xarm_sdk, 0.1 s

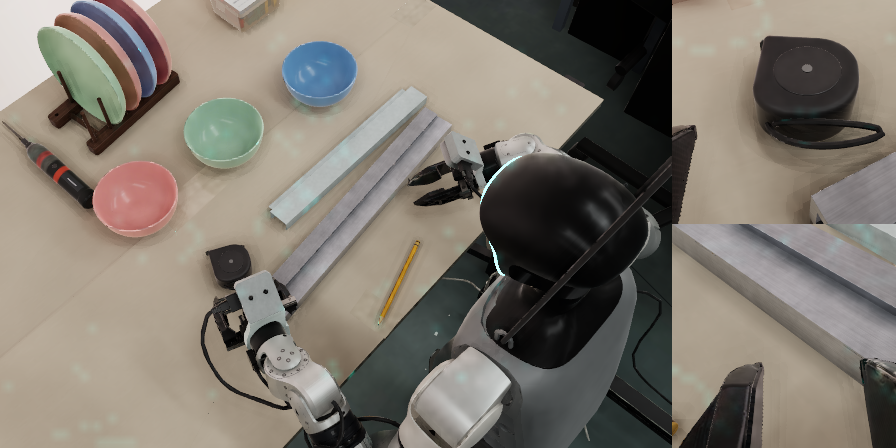R 270 -148 52, 56 75 -36, 79 -61 -5, 31. L 332 159 73, 85 -34 -41, -39 -92 -4, 72. Camera -67 399 1026, 35 -37 -86, -73 -68 0
right.set_servo_cartesian([270.1, -148.1, 51.7, -172.6, -68.4, 45.5])
right.set_gripper_position(326)
left.set_servo_cartesian([332.5, 159.2, 72.6, -174.3, -65.8, -28.4])
left.set_gripper_position(755)

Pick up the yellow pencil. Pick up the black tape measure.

right.set_servo_cartesian([249.3, -110.5, 60.1, -186.9, -48.6, 72.4])
right.set_gripper_position(315)
left.set_servo_cartesian([368.1, 143.1, 69.8, -178.9, -38.8, -27.6])
left.set_gripper_position(746)
